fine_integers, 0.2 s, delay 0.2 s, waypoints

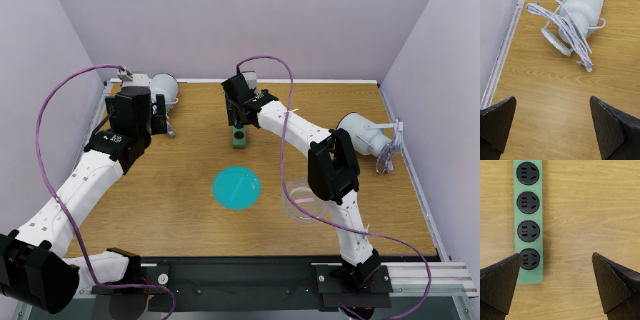R 494 -27 113, 74 -7 -67, 2 -99 13, 81. L 369 279 249, 87 27 -42, 22 -96 -17, 83. Camera -140 16 854, 53 -1 -85, -1 -100 1
49434,-2743,11332,27661,1120,12285,8129,36904,27909,24882,-24469,-1435,-15176,8260

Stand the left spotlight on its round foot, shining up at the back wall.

43687,-15005,15985,24322,5059,9445,8210,43396,23850,22528,-21908,3412,-9159,8260
